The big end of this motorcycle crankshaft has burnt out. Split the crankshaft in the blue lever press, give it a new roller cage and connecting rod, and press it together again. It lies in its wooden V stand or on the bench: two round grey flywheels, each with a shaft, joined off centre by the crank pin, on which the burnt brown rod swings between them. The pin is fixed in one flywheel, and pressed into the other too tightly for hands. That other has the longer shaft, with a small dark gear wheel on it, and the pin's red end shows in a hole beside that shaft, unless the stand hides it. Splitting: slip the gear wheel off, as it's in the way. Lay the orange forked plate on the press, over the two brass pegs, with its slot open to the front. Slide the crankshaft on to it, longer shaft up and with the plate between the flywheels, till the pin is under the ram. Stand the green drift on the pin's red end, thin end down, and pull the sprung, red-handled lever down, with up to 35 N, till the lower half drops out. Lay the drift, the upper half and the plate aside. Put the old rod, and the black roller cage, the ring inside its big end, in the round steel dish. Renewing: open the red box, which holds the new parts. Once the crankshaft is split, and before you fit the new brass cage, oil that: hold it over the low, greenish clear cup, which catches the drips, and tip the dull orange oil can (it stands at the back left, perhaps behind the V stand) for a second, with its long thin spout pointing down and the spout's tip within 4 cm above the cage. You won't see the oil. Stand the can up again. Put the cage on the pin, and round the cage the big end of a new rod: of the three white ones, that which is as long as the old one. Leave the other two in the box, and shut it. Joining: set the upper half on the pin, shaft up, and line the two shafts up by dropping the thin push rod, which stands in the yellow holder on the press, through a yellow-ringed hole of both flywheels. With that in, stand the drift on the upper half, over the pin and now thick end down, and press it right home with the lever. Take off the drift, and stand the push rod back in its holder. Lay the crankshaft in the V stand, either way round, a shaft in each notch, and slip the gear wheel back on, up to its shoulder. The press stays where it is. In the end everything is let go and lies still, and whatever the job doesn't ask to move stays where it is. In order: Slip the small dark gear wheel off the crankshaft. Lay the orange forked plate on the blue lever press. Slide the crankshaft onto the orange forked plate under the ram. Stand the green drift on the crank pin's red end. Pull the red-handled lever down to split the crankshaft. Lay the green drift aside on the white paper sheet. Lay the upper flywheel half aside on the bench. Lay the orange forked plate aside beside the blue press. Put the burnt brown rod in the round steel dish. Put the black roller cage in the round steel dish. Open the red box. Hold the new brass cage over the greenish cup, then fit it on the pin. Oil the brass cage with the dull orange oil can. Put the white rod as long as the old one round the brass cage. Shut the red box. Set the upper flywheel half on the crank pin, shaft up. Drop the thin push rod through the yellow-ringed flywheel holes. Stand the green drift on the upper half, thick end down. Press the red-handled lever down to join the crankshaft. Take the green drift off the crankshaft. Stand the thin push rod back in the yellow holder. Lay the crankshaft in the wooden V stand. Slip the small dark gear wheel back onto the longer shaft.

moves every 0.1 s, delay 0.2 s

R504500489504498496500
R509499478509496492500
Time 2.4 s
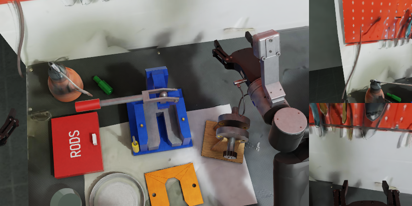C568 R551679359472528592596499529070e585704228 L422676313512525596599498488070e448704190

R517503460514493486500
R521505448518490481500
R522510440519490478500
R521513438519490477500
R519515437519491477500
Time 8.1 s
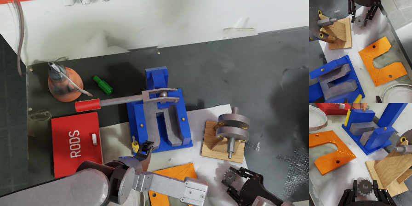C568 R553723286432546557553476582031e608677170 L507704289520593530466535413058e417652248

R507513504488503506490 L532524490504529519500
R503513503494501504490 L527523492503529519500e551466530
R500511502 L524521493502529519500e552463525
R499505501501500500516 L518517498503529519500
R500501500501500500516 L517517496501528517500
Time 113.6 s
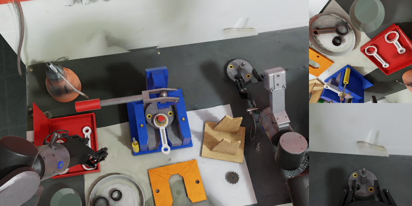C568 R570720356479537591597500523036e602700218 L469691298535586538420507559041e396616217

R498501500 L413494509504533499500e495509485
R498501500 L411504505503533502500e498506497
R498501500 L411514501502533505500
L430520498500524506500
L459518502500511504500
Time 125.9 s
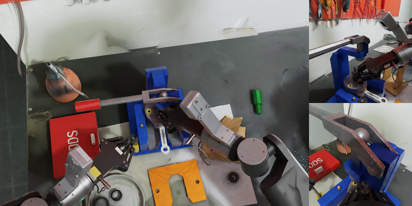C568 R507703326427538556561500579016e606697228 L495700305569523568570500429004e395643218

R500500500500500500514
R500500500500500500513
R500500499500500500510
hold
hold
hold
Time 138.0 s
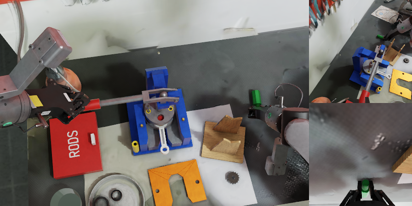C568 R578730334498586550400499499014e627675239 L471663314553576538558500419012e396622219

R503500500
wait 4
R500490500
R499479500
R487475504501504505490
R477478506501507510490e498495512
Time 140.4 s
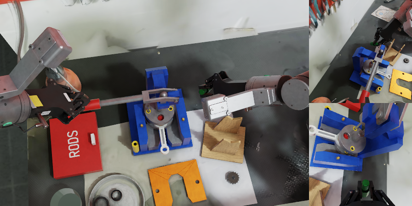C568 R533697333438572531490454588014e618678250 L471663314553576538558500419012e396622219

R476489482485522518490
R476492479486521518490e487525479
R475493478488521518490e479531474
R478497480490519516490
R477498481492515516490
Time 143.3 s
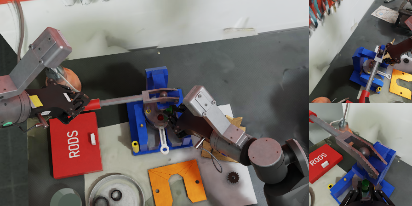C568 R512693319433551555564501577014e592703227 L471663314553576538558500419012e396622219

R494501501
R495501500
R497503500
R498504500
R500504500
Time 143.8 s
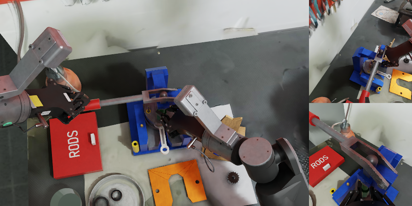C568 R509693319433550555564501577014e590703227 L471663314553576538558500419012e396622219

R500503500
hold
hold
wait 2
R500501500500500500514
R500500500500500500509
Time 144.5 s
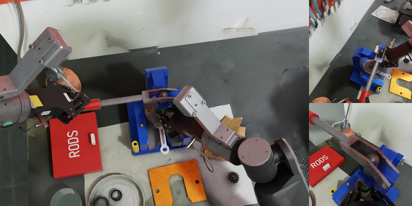C568 R509694320433550555564501577014e590703227 L471663314553576538558500419012e396622219

R500501500499500500506
hold
hold
hold
R507500493500497500500
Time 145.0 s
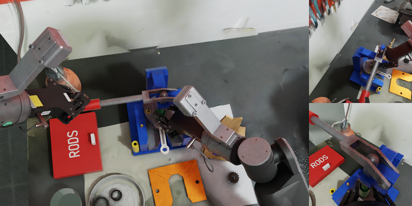C568 R509694320433551554564501577023e592703227 L471663314553576538558500419012e396622219

R514500487500494500500
R518501488500495499500
R516502490500496499500
R509501494
R505502499
hold
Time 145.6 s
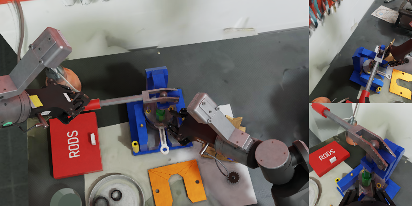C568 R514694315429550548557502582023e598701224 L471663314553576538558500419012e396622219

hold
L500509500
L500517500499500500500
L499528498496500503500
L498532499496500505500
L500533499495500507500
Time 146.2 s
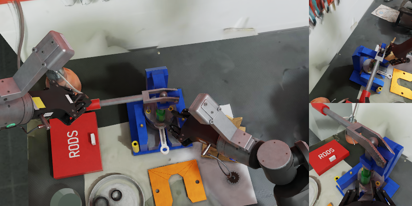C568 R515695315429551548557501582023e599701224 L471668314552577537558500419012e396622220

L501536499494500508500
L503535500494500508500
L505535500494500508500
L507534501496500506500
L509533501497500504500
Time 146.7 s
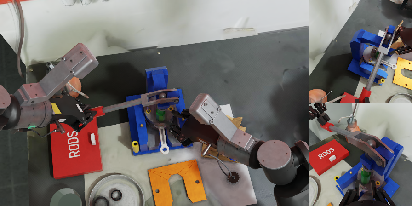C568 R515695315429551548557501582023e599701224 L472684314541586529558500419012e398623227

L508527500
L507522499
L505516499
L504512499
L504512499
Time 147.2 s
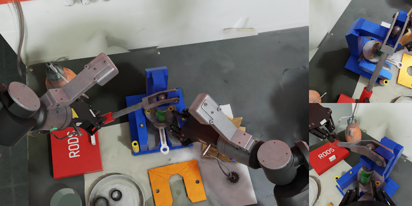C568 R515695314429551548557501582023e599701224 L476694315538588528558500419011e401625233

L504513499
L505513499e503498505
L505514499e504497506
L505513500
L505514500
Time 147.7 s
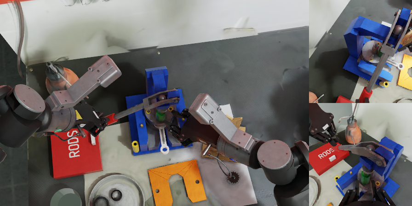C568 R515695314429551548557501582023e599701224 L477697315539588528559500419010e401625234

L506514500
L507515500
L507515500
L506513500
L504511499
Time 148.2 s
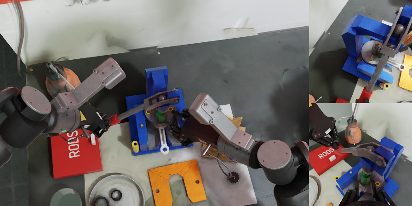C568 R515695314429551548557501582023e599701224 L479700315538588528558500419010e402625236

L504510499
L504510499
L504510499
L504509499
L503509499
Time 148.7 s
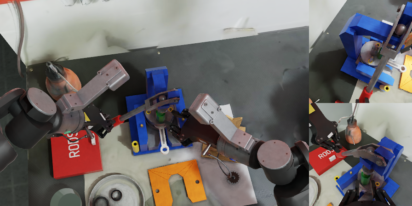C568 R515695314429551548557501582023e599701224 L480701315538588528558500419010e403626237

L503509499
L503509499
L503509499
L503509499
L503509499
L503509499
L503509499
L503509499
L503509499
L503509499
L503509499
L496498498
L489486497
L483473497
L482465498
L485461499503500497500
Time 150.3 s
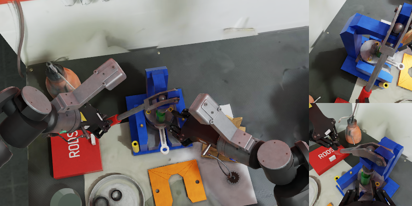C568 R515695314429551548557501582023e599701224 L477696314538588526558499418011e401624234

L488460500505500494500
L491460500506499492500
L494459500507499491500
L497459500506500491500
L499459500506500492500
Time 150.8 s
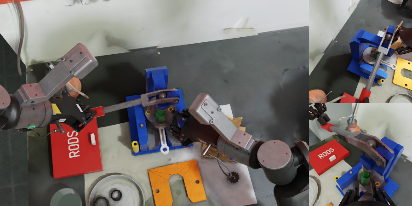C568 R515695314429551548557501582023e599701224 L471677314547582533558500418011e397621224

L506469494506499494500
L512479487506499496500
L519494481508498495508
L523502479510497492508
L525516479509497489506
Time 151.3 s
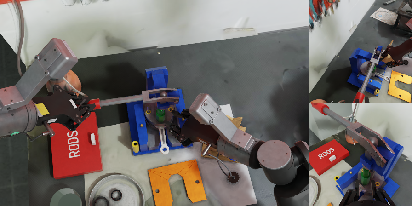C568 R515695314429551548557501582023e599701224 L476663310555571544560504420014e394623215

L524523484508497487500
L523535490507496486500
L523540498507495484500
L522549505505496484500
L522554513504497485500e506527531
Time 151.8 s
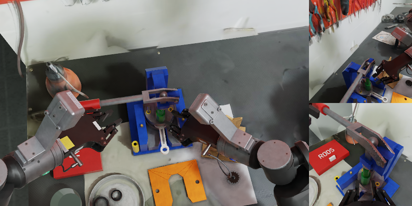C568 R515695314429551548557501582023e599701224 L489673307565545561567504426019e393632209

L519556521503498489500e511533540
L518555526503499491500
L513542522503499494500
L508532514502500497500
L504516507
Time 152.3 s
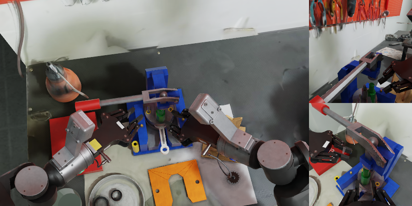C568 R515695314429551548557501582023e599701224 L498695318570525567569498428019e397643223

L501507501
hold
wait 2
R495498504501503499500
R490497509501507498500
R484497509501505500500
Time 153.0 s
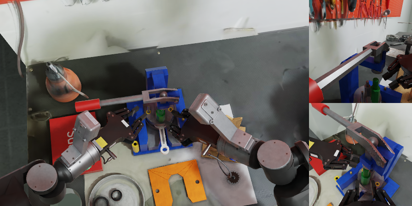C568 R515695316431551550559500581023e597701225 L499699320570524567569499428019e399647227

R484499509501503501500
R488504509
R488506507
R493504505500500500483
R497501502499500500483
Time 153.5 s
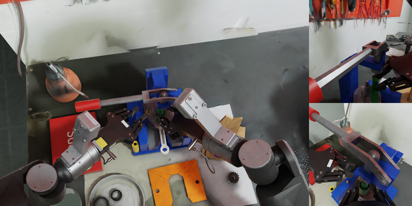C568 R509696320434551555564499577023e591703227 L498699320570524567569499428019e399647227

R499499501500500500491
R499499501500500500492
R499500500500500500492
R499500500500500500492
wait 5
R501496499
R504492499
R515493496
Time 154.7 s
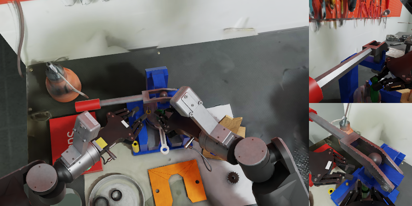C568 R508696320434552555564499577014e591703227 L498699320570524567569499428019e399647227

R524496495
R531498503501503500490
R533496512501506501490
R542499523501509502490
R548502529500510502490
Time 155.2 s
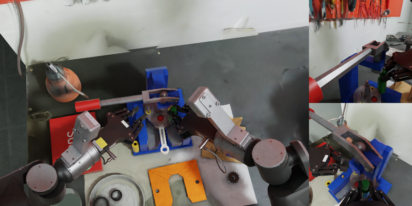C568 R519693321436551557566500575014e595702225 L498699320570524567569499428019e399647227

R556513532498513500490
R557517532498514499490
R557525530497516498490
R557529528496518497490
R552531522499518499490
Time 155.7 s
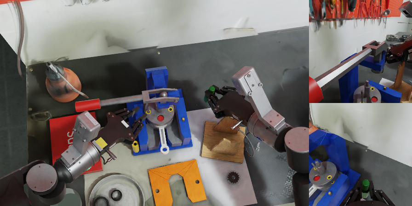C568 R546700337450552570582501558014e596702221 L498699320570524567569499428019e399647227

R548532519502518500490
R535534510501514501490
R522531505501509502490
R510523501501505501490e497501489
R504518499e501499493
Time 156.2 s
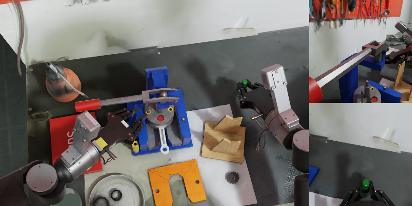C568 R566715346470550581594499535014e591704216 L498699320570524567569499428019e399647227

R500508499500499500515
R501503500500500500515
R502501500500500500512
hold
hold
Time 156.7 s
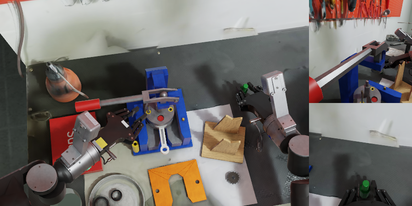C568 R566719346471550582594500533027e590704213 L498699320570524567569499428019e399647227

R502501499
R502501500
hold
hold
hold
hold
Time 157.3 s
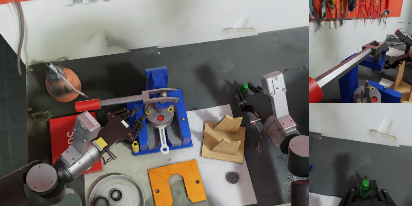C568 R567719346471550582594500533028e591704213 L498699320570524567569499428019e400648228

L505502505500505500500
L510504510500509500500
L512503516501505500500
L514502516
L510501508500501500480
L504500503500501500480
L500499502500500500491
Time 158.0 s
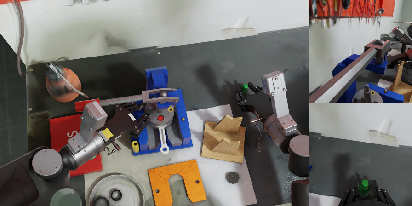C568 R567719346471550582594500533028e591704213 L504701324576524561563498422009e402649233

L501499502
L501499501
L501499501
L501499501
L501499501
L501498501
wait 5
R503493489 L500488502
R507486478 L500477502
R498480483498495499500 L499469502
R486478492497490499500 L499469501
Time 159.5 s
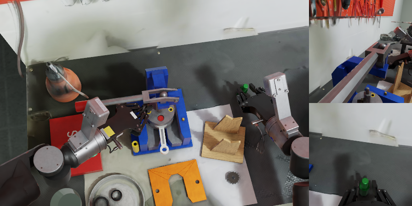C568 R568716342471550582594500533028e593703214 L504697325576524561563498422004e402647234

R470469499497482499507 L499475500
R457467500496475498507 L499482500
R449471497498471498500 L495489494501499500496
R443479492499468499500 L491492489502499498496e492503483
R438490485501467502500 L485497478501496499496e488503471
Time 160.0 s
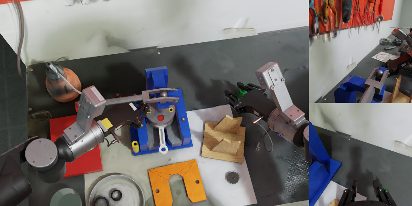C568 R550703338445556562576504565034e604698225 L504686324576523561563499422004e399643229

R436495483503467505500 L481502468499493500496
R441501481504472508500 L483511462498494501496
R449501484506477509500 L486520461498496501496
R461503486506484508500 L490524470498498501496
R473502491505490506500 L493523481
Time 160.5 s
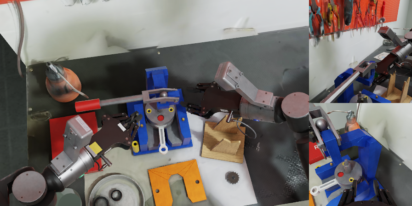C568 R520700328414545526530503595034e609692240 L497687310571522567569500427004e395643217

R486502495502495503500e499500503 L495514491
R495502498e502498502 L497507497
L498502500
L498502500
L498502500
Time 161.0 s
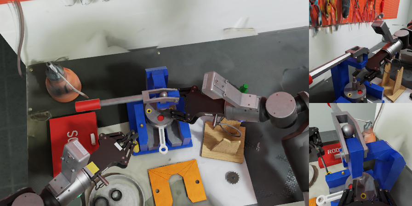C568 R513701326410539520522500598034e606693242 L496692305570524567569499428004e394644213

L498502500
L498502500
L498502500
L498502500
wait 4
L501503499
L501506498
L501506499
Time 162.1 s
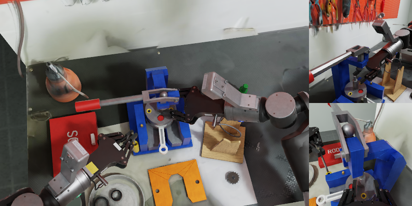C568 R513701326410539520522500598034e606693242 L495693305570524567569499428004e394644213

L501505500
L501505500
L502506500
L501505500
L501503499
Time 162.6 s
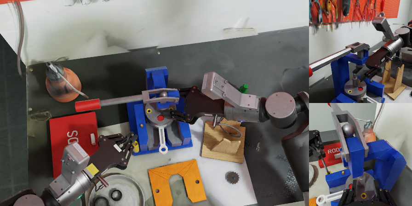C568 R513701326410539520522500598034e606693242 L495695305570523567569499428004e394645213

L501502499
L501502499
L501502499
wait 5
L501506500
L501512500
L500511500
L500507500
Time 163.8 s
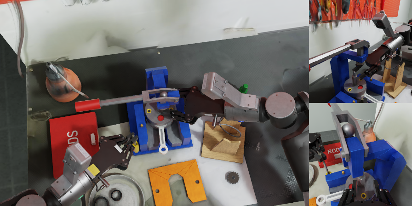C568 R513701326410539520522500598034e606693242 L495698305570524567569499428004e394645214

L500503500
hold
hold
hold
R492503498499491500500
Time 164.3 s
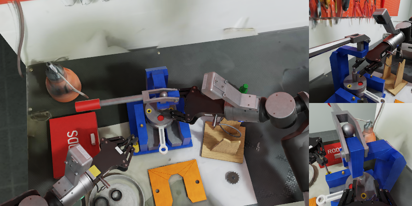C568 R513701326410539520522500598034e605692244 L495700305570524567569499428004e395646215

R485507497499481500500
R485507501500481500500
R487502503500484500500e494479536
R492499503500492500473e503481524
R500499505501498499473
R501499502501500499484
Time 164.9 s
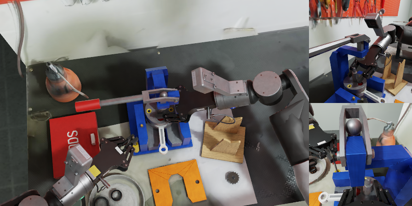C568 R507704324408539494494501600024e603687255 L495700305570524567569499428004e395647215

R501499501500500500492
R501499501500500500492
R501499501500500500492
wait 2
L500500500500499500518
L500500500500499500518
L501499501500500500514
L500499501
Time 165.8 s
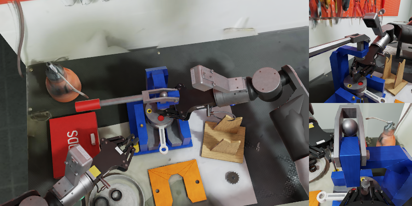C568 R507704324408539494494501600016e604685257 L495701304570524567570499428018e395647215

hold
L499499502
L499499502
R500494498 L499499502
R500489495 L499499502
R501489482 L490496494
R503491471e527493483 L482493486
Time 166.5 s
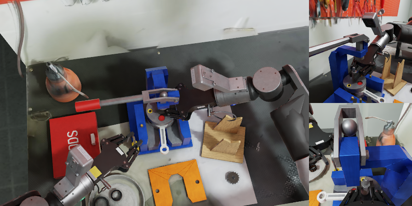C568 R508703324409541494494501600016e606684255 L496701304570524567569499428021e394646213

R504491462e533490479 L476493481
R506492458 L475492479
R505486455 L477493481
R505482454 L480493485
R507484458507497500490 L488496492
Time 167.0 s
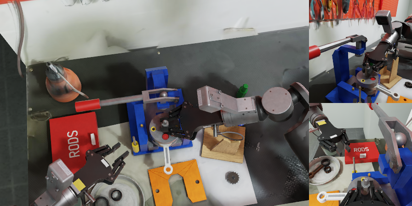C568 R510698307409540495495501600016e618681246 L486697295570524567569499428021e392641203

R509488461514495500490 L495498498
R508492470519492501490
R506495476521489501490
R504496485522488502490
R502496490523488504490
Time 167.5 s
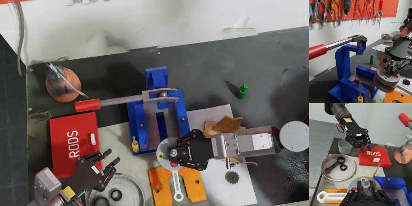C568 R515693291409541495484475595016e628676235 L484696293570524567569499428021e392639197

R502497494524490506490
R503498497524493507490
R506499497525498507490e511491481
R508500495525501508490e513488473
R511500490523505507490
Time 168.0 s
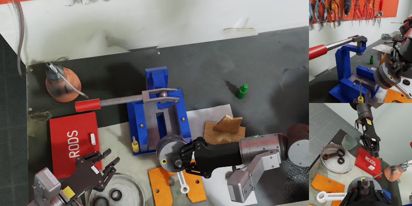C568 R517693289406534500476433570016e631673228 L483696293570524567570499428021e392639197

R513500490521509507490
R515500491520512506490
R516500494519514506490
R517497501520515505490
R517496508520516505490
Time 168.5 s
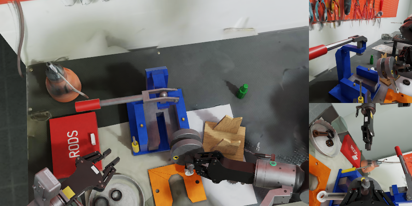C568 R525694288406520528491407537016e632672208 L483696293570524567570499428021e392639197

R515495522519514505490
R512495532518511504490
R508494532515508502490
R504493526511504503490
R501493514506502503490
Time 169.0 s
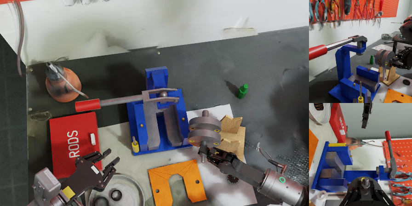C568 R532695300414505552497400505016e622681193 L483696293570524567570499428021e392639197

R499494505
R497493499
R498493499
R498493499
R498493499
